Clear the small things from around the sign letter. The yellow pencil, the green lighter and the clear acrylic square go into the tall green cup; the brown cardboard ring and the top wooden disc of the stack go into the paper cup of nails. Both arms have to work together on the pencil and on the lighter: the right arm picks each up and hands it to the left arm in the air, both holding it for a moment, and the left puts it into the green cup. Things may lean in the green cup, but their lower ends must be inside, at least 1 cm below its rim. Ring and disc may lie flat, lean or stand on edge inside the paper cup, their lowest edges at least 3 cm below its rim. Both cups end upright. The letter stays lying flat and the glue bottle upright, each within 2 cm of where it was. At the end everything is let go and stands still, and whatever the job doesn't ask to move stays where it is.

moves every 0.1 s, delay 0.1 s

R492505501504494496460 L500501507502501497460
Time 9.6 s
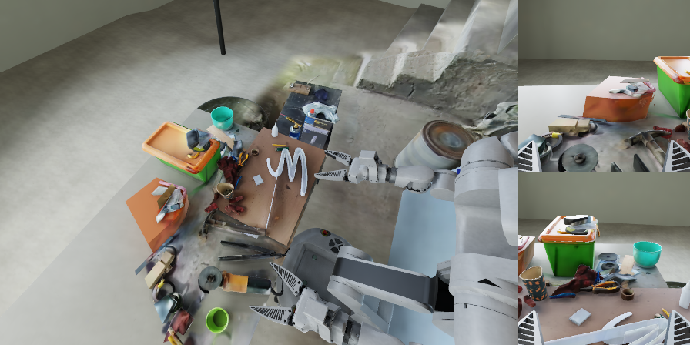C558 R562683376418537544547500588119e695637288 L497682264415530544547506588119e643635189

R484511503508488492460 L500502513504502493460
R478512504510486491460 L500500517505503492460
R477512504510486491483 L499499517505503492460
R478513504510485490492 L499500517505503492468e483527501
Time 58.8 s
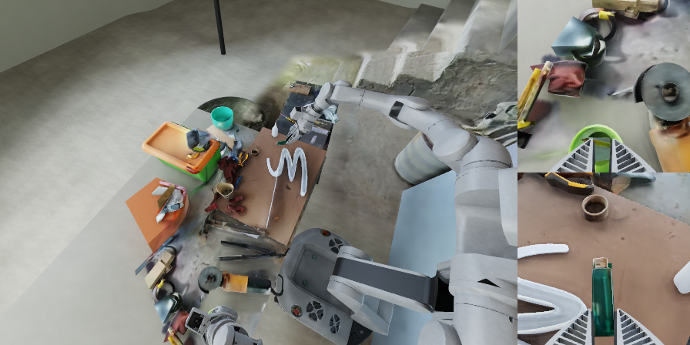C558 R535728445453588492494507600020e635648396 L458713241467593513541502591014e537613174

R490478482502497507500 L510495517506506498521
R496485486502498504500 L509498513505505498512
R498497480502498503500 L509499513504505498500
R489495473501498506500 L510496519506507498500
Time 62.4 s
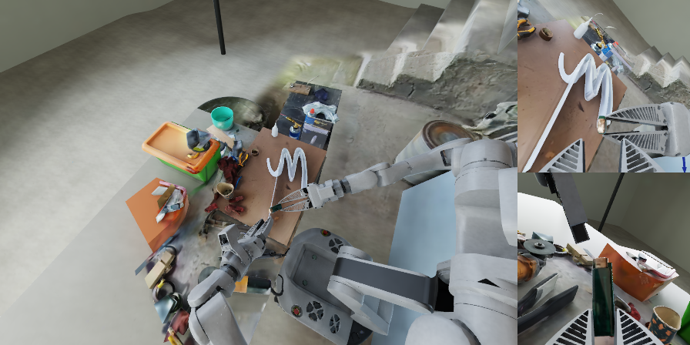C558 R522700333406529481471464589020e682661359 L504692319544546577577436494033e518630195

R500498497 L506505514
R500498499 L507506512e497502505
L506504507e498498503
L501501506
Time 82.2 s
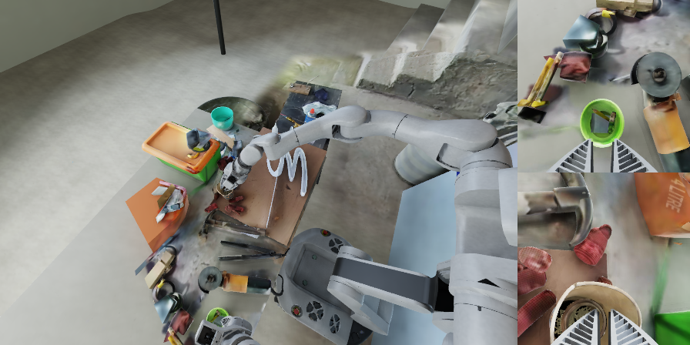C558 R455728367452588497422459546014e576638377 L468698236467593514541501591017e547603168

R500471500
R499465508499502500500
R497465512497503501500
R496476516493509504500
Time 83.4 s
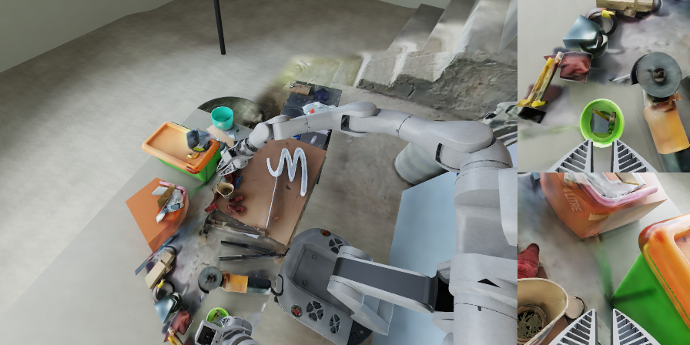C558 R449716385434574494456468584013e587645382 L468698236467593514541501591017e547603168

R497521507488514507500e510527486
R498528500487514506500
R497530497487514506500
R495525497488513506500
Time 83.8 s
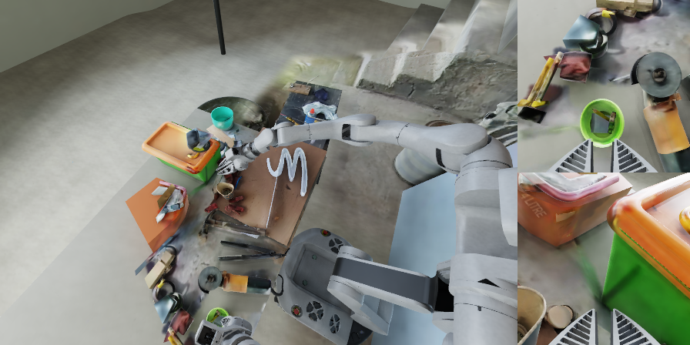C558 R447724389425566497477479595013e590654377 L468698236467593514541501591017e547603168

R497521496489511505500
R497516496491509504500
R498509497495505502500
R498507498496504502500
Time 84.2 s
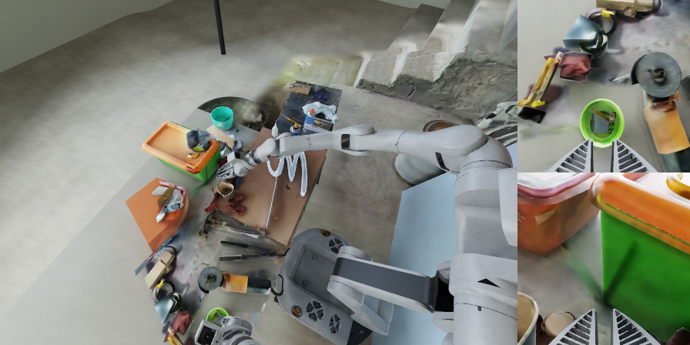C558 R446730389422562499489487599013e591659372 L468698236467593514541501591017e547603168

R496505500495505503500
R497506499495505503500
R498505498496504502500
R498505499496504502500
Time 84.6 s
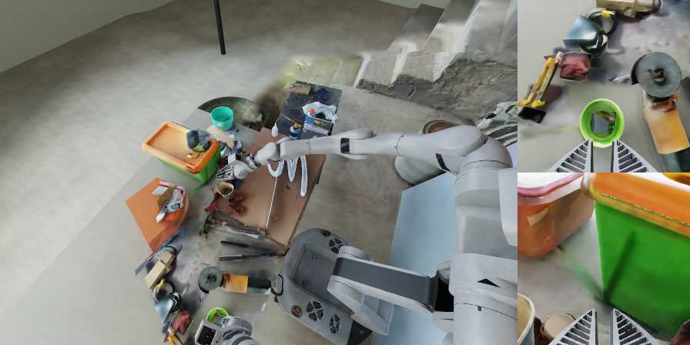C558 R445733389420560501495492600013e590661369 L468698236467593514541501591017e547603168

R497504500496504502500
R497504500496504502500
R498502499497503502500
hold
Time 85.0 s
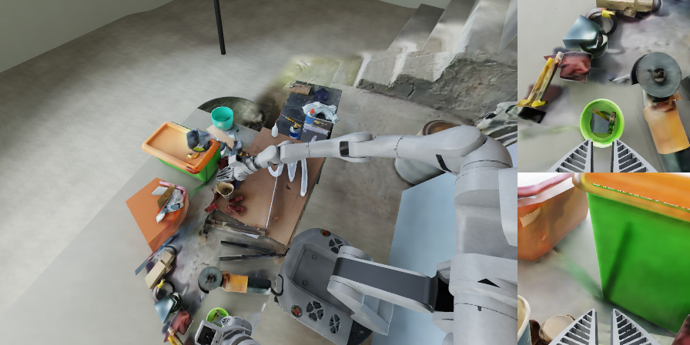C558 R444735389418558502500495600013e590663366 L468698236467593514541501591017e547603168

hold
R498497500
R498497500
R499498500
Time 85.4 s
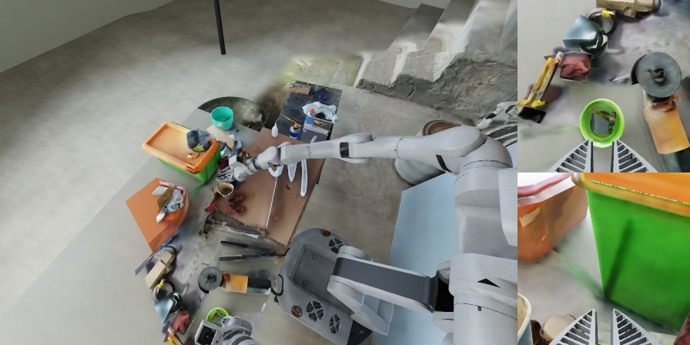C558 R444735389418558502500496600013e590663366 L468698236467593514541501591017e547603168

hold
hold
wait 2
R498501499500500500540
R496502498500500500540
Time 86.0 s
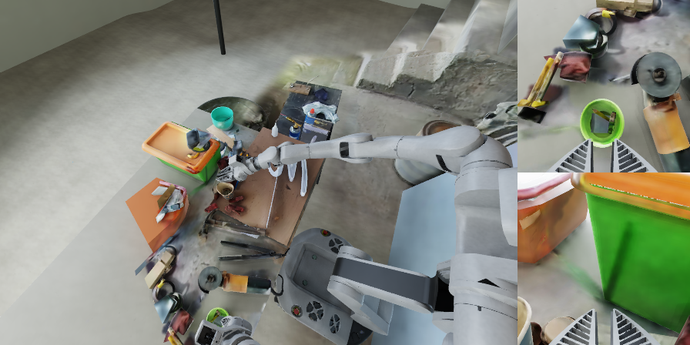C558 R444735389418557502501497600028e590663366 L468698236467593514541501591017e547603168

R495502497500499500540
R496500497500499500540
R496501497501499500539
R496502496501499500523
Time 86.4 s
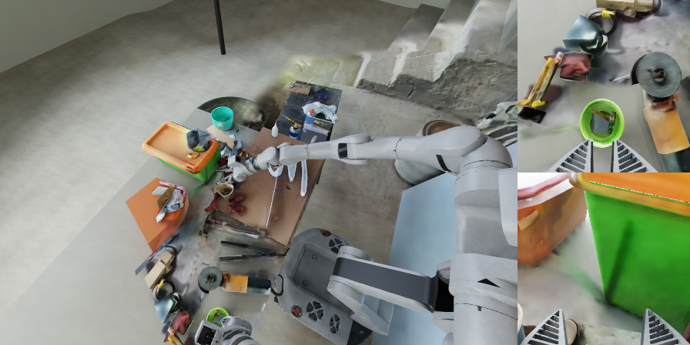C558 R443736389418557502501498600088e587662364 L468698236467593514541501591017e547603168

R495503495501498499509
R496502496
R495501496
R495502496
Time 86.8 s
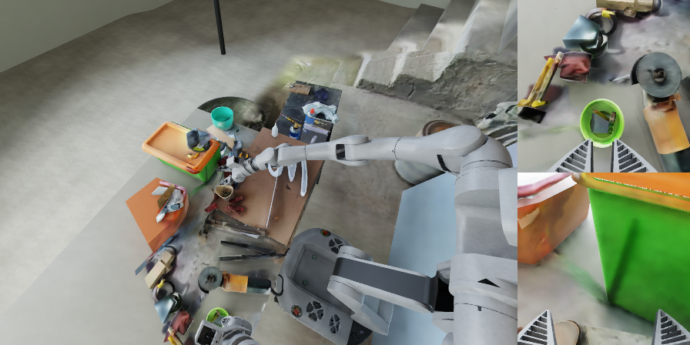C558 R441737388418558502500498600095e585661362 L468698236467593514541501591017e547603168

R495502495
R496501496
R498502495
R500504495
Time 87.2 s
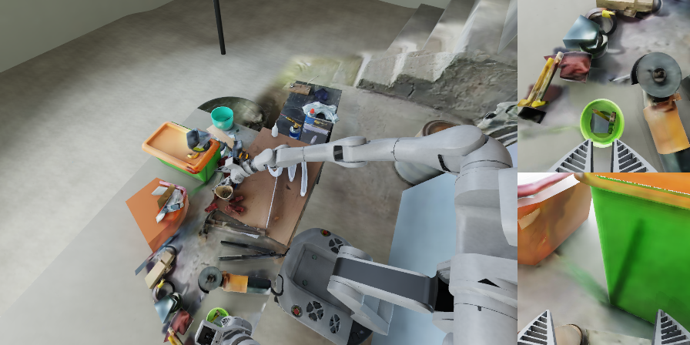C558 R440738387418558502500498600095e582660360 L468698236467593514541501591017e547603168

R501504495
R502505497
R502506497
R503507498
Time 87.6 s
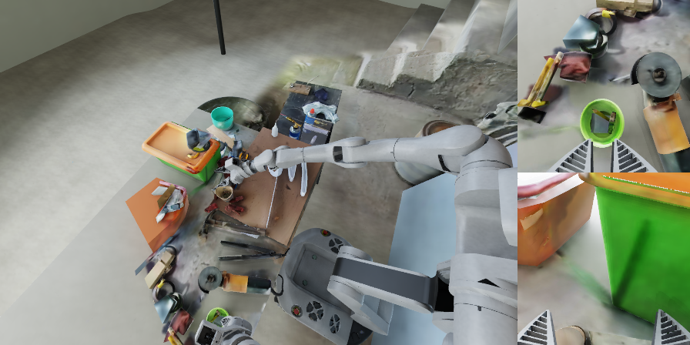C558 R440738386418557502500498600095e582660359 L468698236467593514541501591017e547603168

R502507496
R502505497
R501503497
R501502498
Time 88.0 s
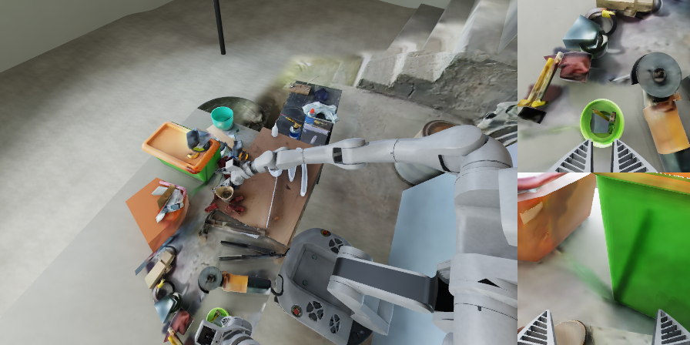C558 R440739386418557502500498600095e582660358 L468698236467593514541501591017e547603168

R501502499
R501502498
R501502498
hold
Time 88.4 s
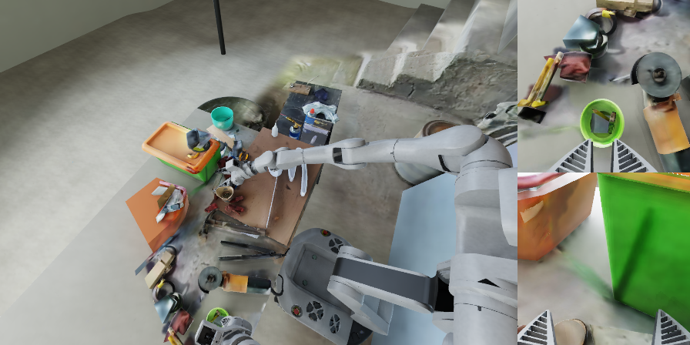C558 R441740386418558502500497600095e582660358 L468698236467593514541501591017e547603168

hold
hold
hold
R500500500500500500484
R500500500500500500484
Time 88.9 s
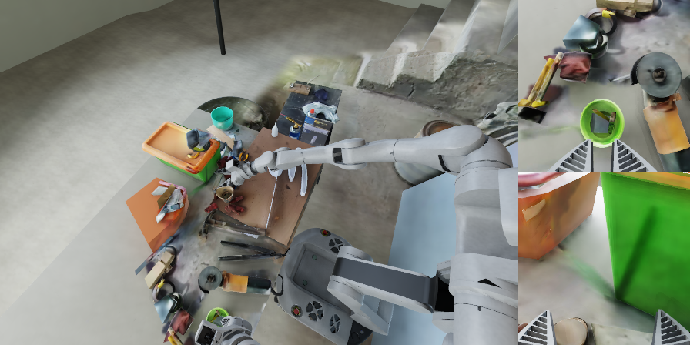C558 R441740385418558501499497600092e582660358 L468698236467593514541501591017e547603168

R500500500500500500492
hold
hold
hold
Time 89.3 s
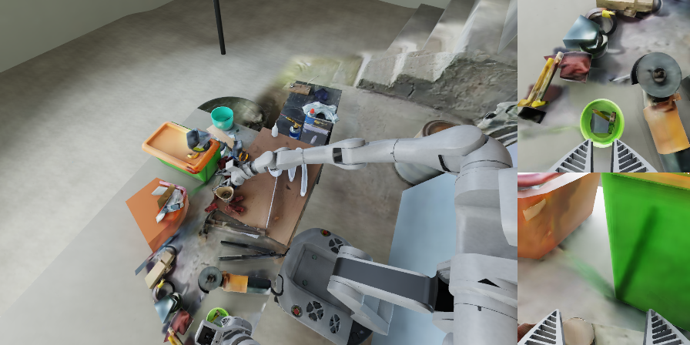C558 R441740385418558501499497600079e582660358 L468698236467593514541501591017e547603168

R499497500
R499495500
R502496502
R505498503
R506499504
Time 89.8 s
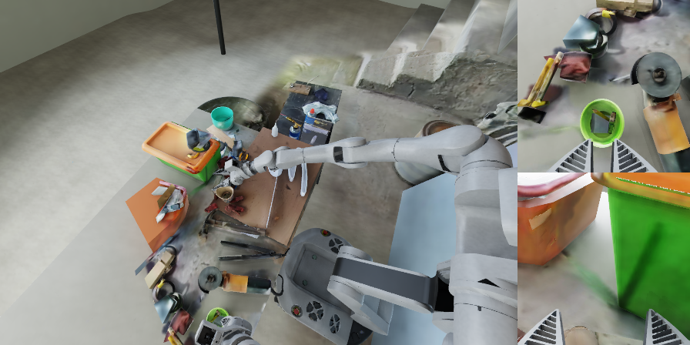C558 R440737384418557501498496600079e583661359 L468698236467593514541501591017e547603168

R506498504
R505500504
R504502504
R503502503
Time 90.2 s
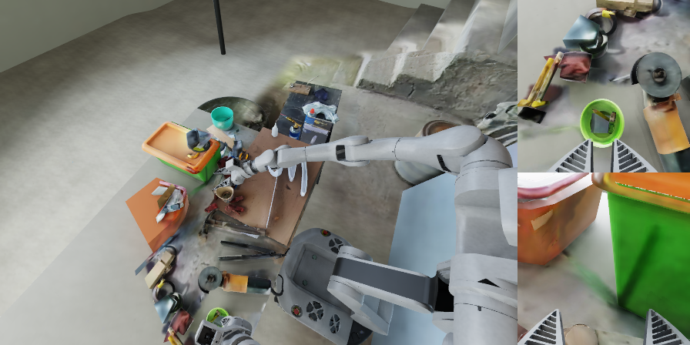C558 R441736384418557501498496600079e586662362 L468698236467593514541501591017e547603168

R502501503
R502502503
R501501502
hold
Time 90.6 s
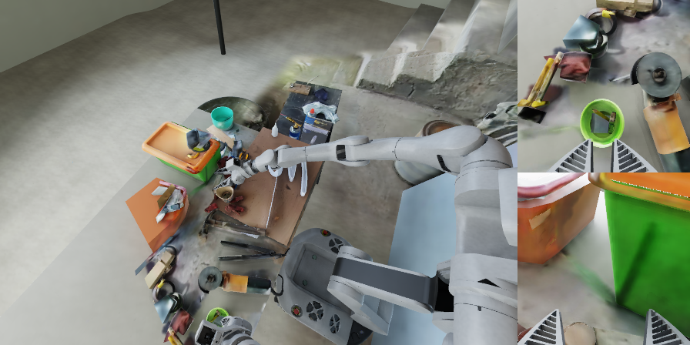C558 R441737385418558501499497600079e586662362 L468698236467593514541501591017e547603168

hold
hold
hold
R500501498498499500462
R500501495497499500462
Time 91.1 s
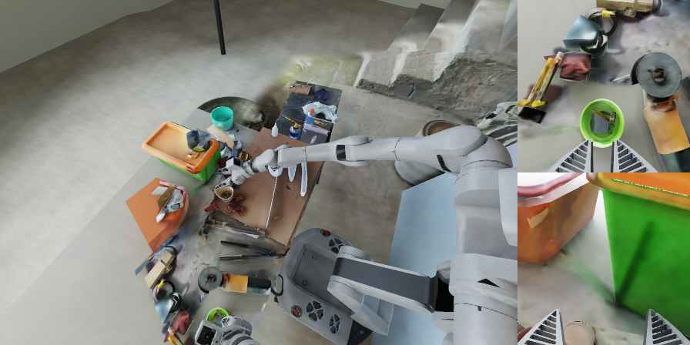C558 R442737385419558501499497600071e586662362 L468698236467593514541501591017e547603168

R498498493496498501479
R496496493497498501500
R496496495497498501500
R495495493496498501500
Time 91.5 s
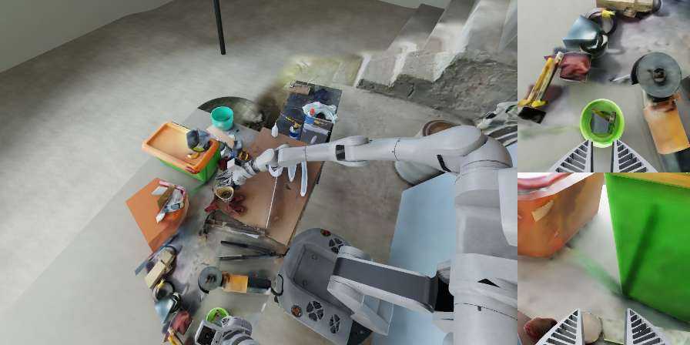C558 R443739384419559497497502600040e585661361 L468698236467593514541501591017e547603168

R495495493496498501500
R495494494497498502500
R496495495
R497498496
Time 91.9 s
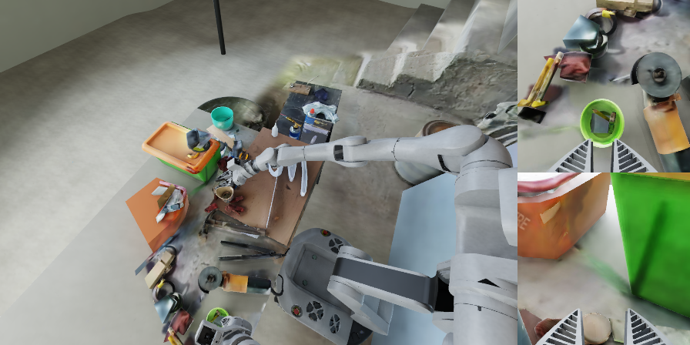C558 R443739382419558492495507600040e583660360 L468698236467593514541501591017e547603168

R498499496
R499501496
R499502496
R499503497
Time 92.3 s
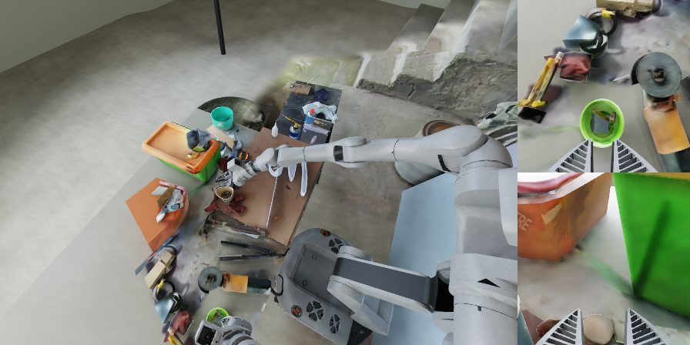C558 R443740381419558492495507600040e583660359 L468698236467593514541501591017e547603168

R499502497
R499500497
R500500500500500500500
hold
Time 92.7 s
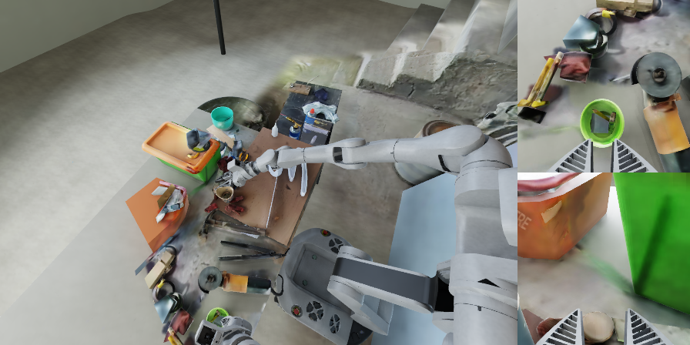C558 R442740381418557492496508600040e582660358 L468698236467593514541501591017e547603168

hold
hold
R500501500500500500484
R500501500500500500484
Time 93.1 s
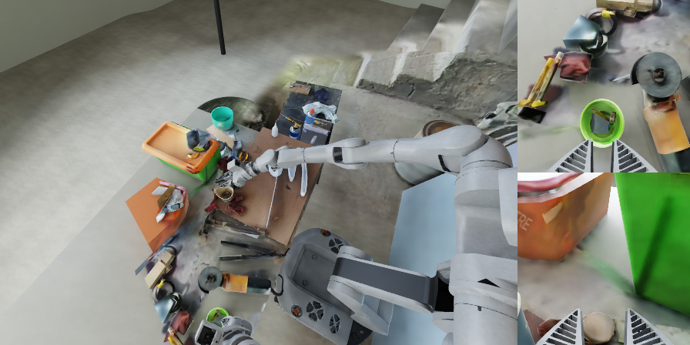C558 R443741381418557492496508600033e582660358 L468698236467593514541501591017e547603168

R500500500500500500491
hold
hold
hold
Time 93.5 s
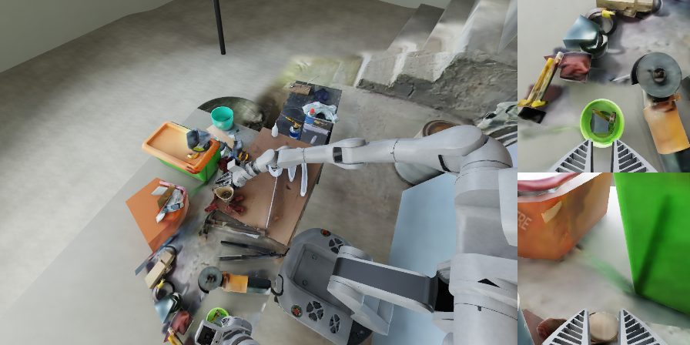C558 R443740381418557492496508600027e582660358 L468698236467593514541501591017e547603168

R500495501500500500507
R500489503
R503483507504495497500
R505481510508491494500
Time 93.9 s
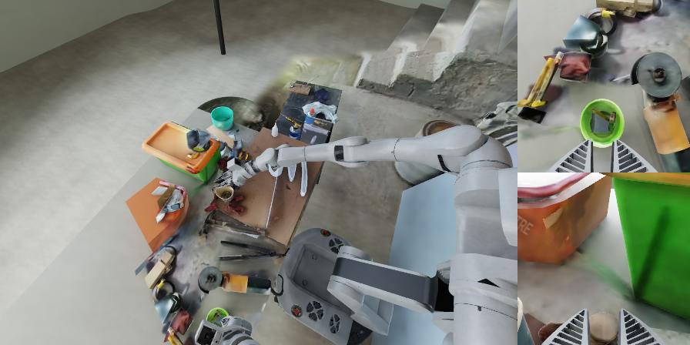C558 R443738381420559491494507600027e583659362 L468698236467593514541501591017e547603168

R505476513510488493500
R504473513511487493500
R504472509511486493500
R503472503511486493500
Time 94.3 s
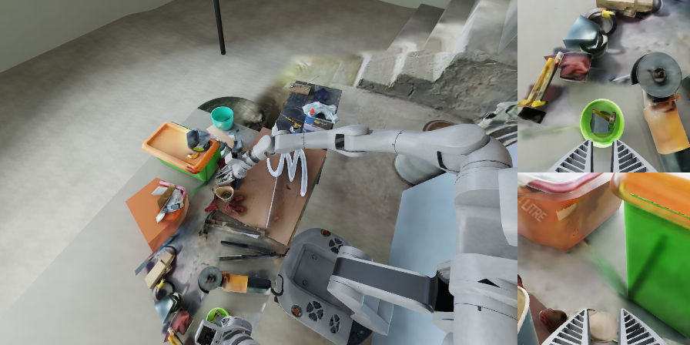C558 R446731384428568487478496598027e583654369 L468698236467593514541501591017e547603168

R503472497511487493500
R503473492511487493500
R504474489511486493500
R503474488512486493500
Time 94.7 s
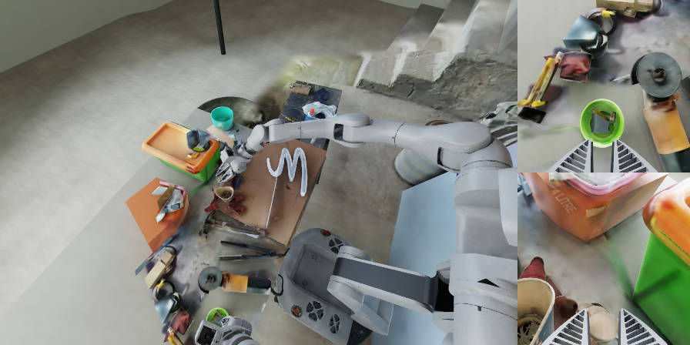C558 R449722380440578484457485589027e579645374 L468698236467593514541501591017e547603168

R503475486512486494500
R503476483511486494500
R506483483510487493500
R505487484509489494500
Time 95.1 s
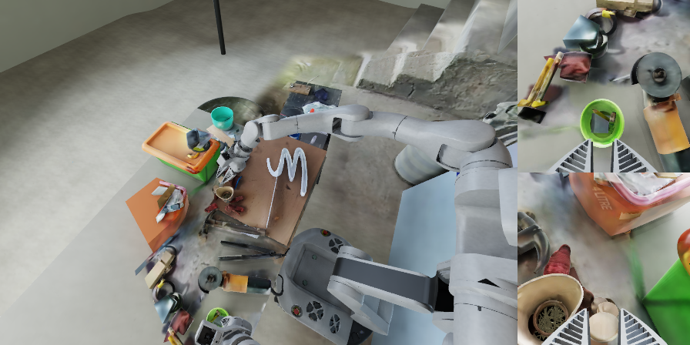C558 R451717375450585486441478578027e575639376 L468698236467593514541501591017e547603168

R504491486507491496500
R503494489505493497500
R504497491505494497500
R503498493504495498500
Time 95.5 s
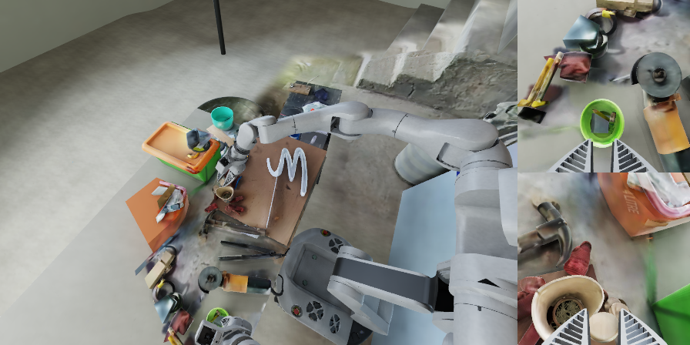C558 R454715369457589488431476569027e572635374 L468698236467593514541501591017e547603168

R502498494503496498500
R502498495503497498500
R502498495503497499500
R503498495503496499500
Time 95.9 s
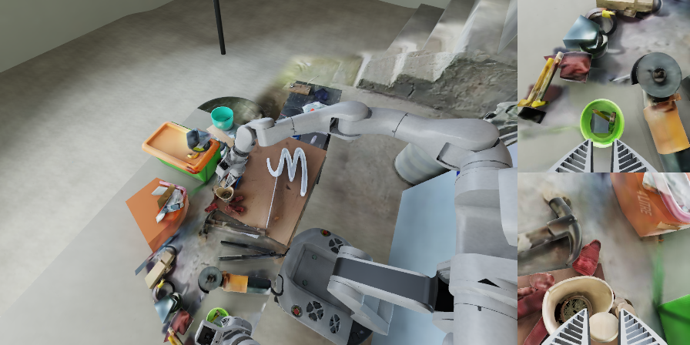C558 R455715367460591490428475565027e571633373 L468698236467593514541501591017e547603168

R503499497503497498500
Re498501496
R499498500
hold
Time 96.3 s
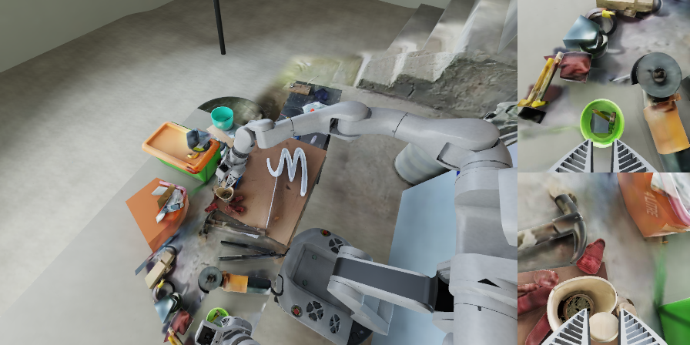C558 R455714366461592491426475562027e570633373 L468698236467593514541501591017e547603168

hold
hold
hold
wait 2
R499505494
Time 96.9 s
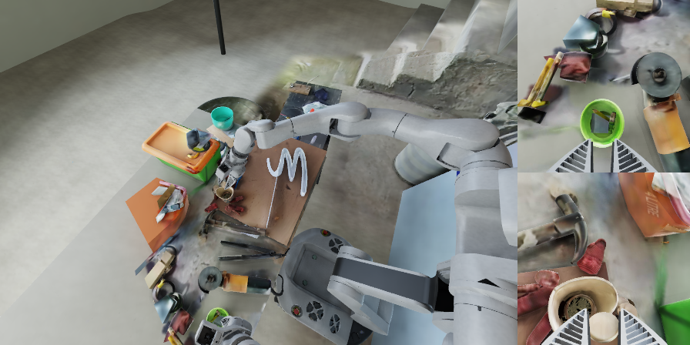C558 R456715366462592491425475561027e570634372 L468698236467593514541501591017e547603168

R497510488
R496513487
R496514488500499501500
R497509493
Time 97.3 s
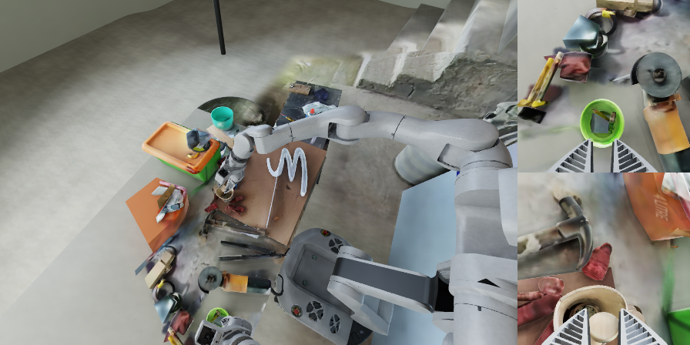C558 R455718362462592492425475562027e569635369 L468698236467593514541501591017e547603168

R498508496
R498509498
R498510497
R498506498
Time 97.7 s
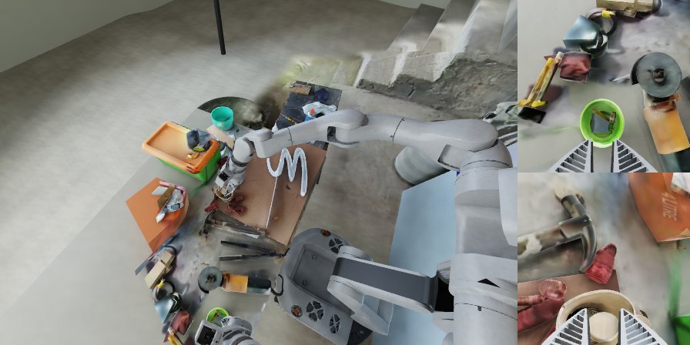C558 R455722361462592491425475561027e569637368 L468698236467593514541501591017e547603168

R498505499
R498505499
R499506499
R499506499
